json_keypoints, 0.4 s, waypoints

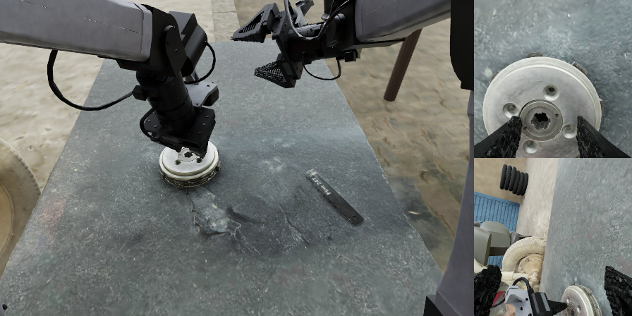R 508 -74 163, 48 80 -35, 12 -45 -88, 90. L 389 49 48, 25 -9 -96, -43 -90 -2, 48. Camera -43 -6 444, 71 -5 -70, -9 -100 -3
{"right": {"points": [450.4, -170.4, 204.4, 501.6, -49.0, 211.3, 515.0, -98.8, 114.3]}, "left": {"points": [359.3, 60.6, 163.7, 374.9, 18.5, 47.3, 404.1, 79.9, 48.9]}}

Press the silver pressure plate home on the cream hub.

{"right": {"points": [450.5, -170.4, 204.4, 501.6, -48.9, 211.1, 514.9, -98.8, 114.1]}, "left": {"points": [363.7, 67.6, 161.2, 378.6, 23.4, 45.6, 408.6, 83.7, 46.0]}}
